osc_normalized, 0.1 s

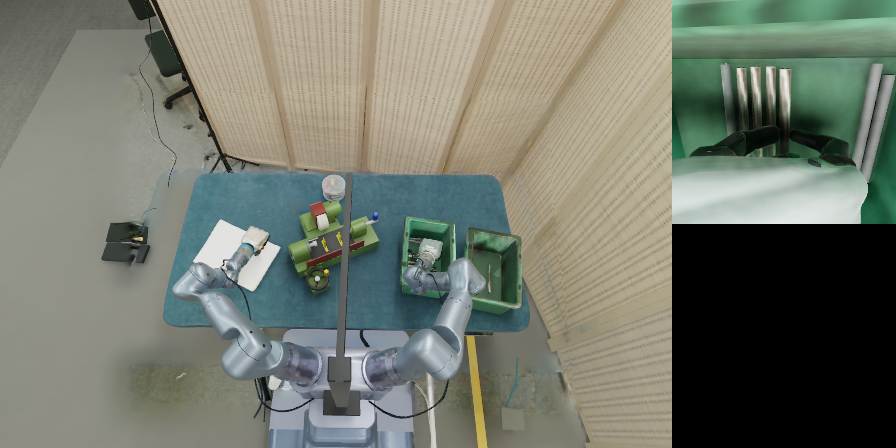R 452 -316 28, -16 2 -99, 98 -12 -16, 9, tips 1 107 99, -20 120 130, -26 79 87, -42 75 79, -59 69 78. L 473 337 51, 0 -1 -100, 89 -46 0, 22, tips 2 93 115, 21 117 144, 30 69 105, 44 68 91, 58 62 77. Camera -152 -7 1407, 48 3 -88, 3 -100 -2

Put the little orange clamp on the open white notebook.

[-0.002, -0.002, -0.004, 0.000, 0.000, 0.000, 1.00, 0.000, 0.000, 0.000, 0.000, 0.000, 0.000, 0.000, 0.000, 0.000, 0.000, 0.000, 0.000, 0.000, 0.000, 0.000, -0.002, 0.011, -0.008, 0.020, -0.002, 0.000, 1.00, 0.000, 0.000, 0.000, 0.000, 0.000, 0.000, 0.000, 0.000, 0.000, 0.000, 0.000, 0.000, 0.000, 0.000, 0.000]
